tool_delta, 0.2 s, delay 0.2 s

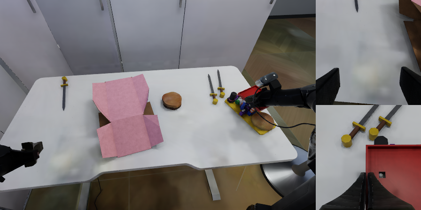R 375 493 458, -32 73 61, 89 0 47, 2. L -349 391 187, -14 70 70, 98 1 19, 70. Camera 607, 0 76 65, 100 0 0

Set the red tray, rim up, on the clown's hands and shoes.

R496500504500500501498 L500500500500500500501
